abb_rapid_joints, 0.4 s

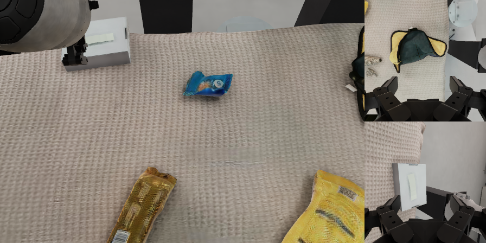R joints -10 11 -1 -127 -15 99 33, 352 -378 153, -65 -14 -75, -74 -10 67, 80. L joints 0 -41 -1 -153 -1 113 45, 331 241 309, 1 0 -100, -100 0 -1, 85. Camera 740 -206 549, -45 0 -89, 0 100 0
T_ROB_R: MoveAbsJ [-9.8,11.3,-1.2,-127.4,-15.0,98.8,33.2], vmax, fine, tool0;
T_ROB_R: g_MoveTo 80.4;
T_ROB_L: MoveAbsJ [-0.2,-40.9,-1.0,-153.3,-1.0,112.7,44.6], vmax, fine, tool0;
T_ROB_L: g_MoveTo 84.9;

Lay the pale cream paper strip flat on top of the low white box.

T_ROB_R: MoveAbsJ [-9.9,12.1,-0.8,-126.3,-13.1,97.7,32.0], vmax, fine, tool0;
T_ROB_R: g_MoveTo 85.0;
